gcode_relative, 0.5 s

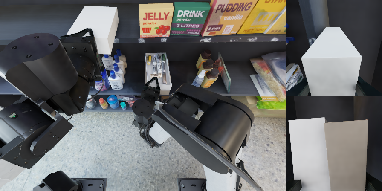R 379 -50 109, 95 -30 -1, -1 3 -100, 60. L 341 132 342, 100 3 -6, 6 -4 100, 44. Camera 55 -3 541, 53 0 -85, 0 -100 0

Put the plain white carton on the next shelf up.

T1 G91 G1 X1.0 Y8.6 Z-38.7 A-0.1 B1.3 C-0.6 S56.5
T2 G91 G1 X17.4 Y1.6 Z-14.4 A0.0 B0.3 C0.2 S0.0
